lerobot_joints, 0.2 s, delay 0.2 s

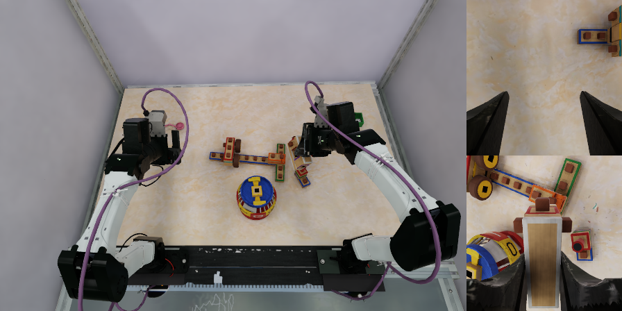R joints 16 76 63 -36 -16 14, 311 -162 175, 51 44 -73, 24 -90 -37, 31. L joints -4 63 55 -35 7 -2, 302 265 184, 71 -18 -68, -13 -98 12, 78. Camera -157 25 959, 50 4 -87, 1 -100 -4
{"right_j1.pos": 15.9, "right_j2.pos": 76.1, "right_j3.pos": 63.1, "right_j4.pos": -36.1, "right_j5.pos": -16.2, "right_j6.pos": 13.7, "right_grip.pos": 32, "left_j1.pos": -4.1, "left_j2.pos": 62.6, "left_j3.pos": 55.0, "left_j4.pos": -35.3, "left_j5.pos": 7.1, "left_j6.pos": -2.2, "left_grip.pos": 81}

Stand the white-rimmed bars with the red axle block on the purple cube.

{"right_j1.pos": 24.3, "right_j2.pos": 81.7, "right_j3.pos": 69.8, "right_j4.pos": -19.7, "right_j5.pos": -35.6, "right_j6.pos": 20.7, "right_grip.pos": 18, "left_j1.pos": -15.9, "left_j2.pos": 77.8, "left_j3.pos": 78.2, "left_j4.pos": -48.7, "left_j5.pos": 13.7, "left_j6.pos": -28.6, "left_grip.pos": 82}
